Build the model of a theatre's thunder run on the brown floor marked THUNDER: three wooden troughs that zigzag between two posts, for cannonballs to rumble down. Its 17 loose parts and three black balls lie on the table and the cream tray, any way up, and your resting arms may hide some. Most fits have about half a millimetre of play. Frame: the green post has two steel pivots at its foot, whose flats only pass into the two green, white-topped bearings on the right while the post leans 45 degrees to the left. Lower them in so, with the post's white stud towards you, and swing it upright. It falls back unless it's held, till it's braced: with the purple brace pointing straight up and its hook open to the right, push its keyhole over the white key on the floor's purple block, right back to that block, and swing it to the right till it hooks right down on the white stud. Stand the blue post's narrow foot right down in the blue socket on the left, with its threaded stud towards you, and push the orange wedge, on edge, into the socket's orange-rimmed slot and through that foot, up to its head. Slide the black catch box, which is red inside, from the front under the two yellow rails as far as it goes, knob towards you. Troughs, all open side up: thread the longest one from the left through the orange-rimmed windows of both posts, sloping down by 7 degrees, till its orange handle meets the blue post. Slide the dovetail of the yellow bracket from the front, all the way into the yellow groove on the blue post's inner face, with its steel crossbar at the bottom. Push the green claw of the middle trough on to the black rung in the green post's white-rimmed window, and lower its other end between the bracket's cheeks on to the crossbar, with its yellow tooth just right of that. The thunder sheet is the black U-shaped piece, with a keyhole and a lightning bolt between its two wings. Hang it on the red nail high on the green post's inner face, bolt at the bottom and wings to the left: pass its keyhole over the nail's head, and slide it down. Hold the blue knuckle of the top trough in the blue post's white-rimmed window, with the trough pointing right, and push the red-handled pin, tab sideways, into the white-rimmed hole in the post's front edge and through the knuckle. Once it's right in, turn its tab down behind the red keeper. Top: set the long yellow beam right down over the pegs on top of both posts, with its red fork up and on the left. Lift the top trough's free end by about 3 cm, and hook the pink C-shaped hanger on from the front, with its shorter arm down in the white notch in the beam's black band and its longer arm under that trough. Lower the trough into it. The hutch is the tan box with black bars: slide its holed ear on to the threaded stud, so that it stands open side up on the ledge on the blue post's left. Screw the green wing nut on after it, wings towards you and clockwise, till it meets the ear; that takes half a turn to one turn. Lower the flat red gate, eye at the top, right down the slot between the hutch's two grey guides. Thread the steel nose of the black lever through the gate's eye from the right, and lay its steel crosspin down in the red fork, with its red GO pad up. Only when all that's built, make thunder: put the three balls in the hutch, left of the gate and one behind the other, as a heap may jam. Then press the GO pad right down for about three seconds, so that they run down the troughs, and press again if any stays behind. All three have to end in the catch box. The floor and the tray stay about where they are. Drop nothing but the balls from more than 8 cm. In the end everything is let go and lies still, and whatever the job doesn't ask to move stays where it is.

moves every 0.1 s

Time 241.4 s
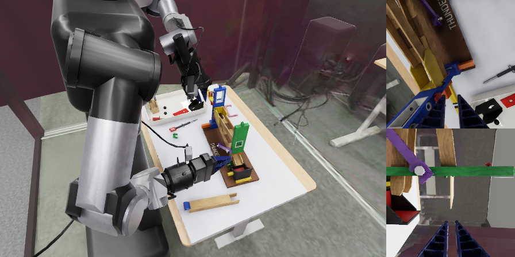C546 R534664372587509548507400506012e455609301 L511655441532594493407533519018e464568500

L487509520508507497500
L488509519508507497500
L489512527511510495500
L487511521508506498500
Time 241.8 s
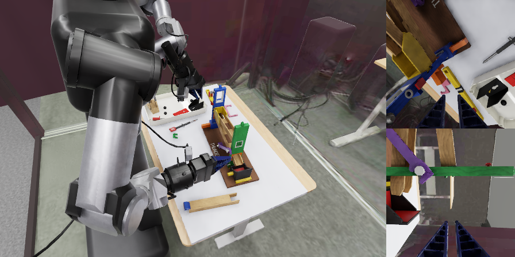C546 R534664372587509548507400506012e455609301 L507659450538593501413535534018e459569503

L489511520508506498500
L491513527512510496500
L489512522509506499500
L490512521509506499500
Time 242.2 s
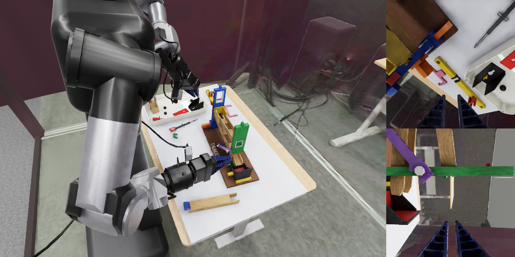C546 R534664372587509548507400506012e455609301 L505663458543590509419534548018e455571504

L492514527512509496500
L489513522509505499500
L490514522510505500500
L494516528513509497500e480516503
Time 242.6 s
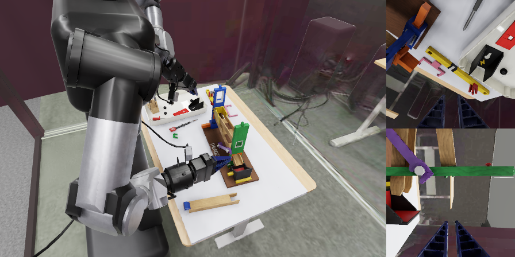C546 R534664372587509548507400506012e455609301 L503668468549585518427529562018e452573505

L491515521509506499500e478516503
L491515522510504500500
L496516527514508498500
L492515521510505500500e484513500
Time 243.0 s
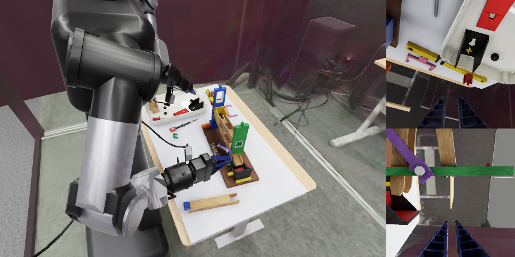C546 R534664372587509548507400506012e455609301 L501673477553580526434520572018e446579506

L493516518509505500500e483515499
L497517520511506499500
L494518520510505500500
L497516514508504500500
